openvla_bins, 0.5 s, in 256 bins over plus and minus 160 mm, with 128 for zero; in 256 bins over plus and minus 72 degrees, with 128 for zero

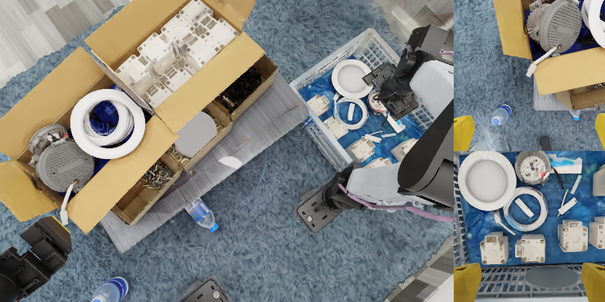R 408 -143 754, 25 1 97, 55 82 -15, 79. L -298 145 417, -29 -19 94, 80 -59 13, 94. Camera 996, 0 -18 -98

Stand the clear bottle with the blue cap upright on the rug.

128 128 128 128 128 128 215 128 128 128 128 128 128 255
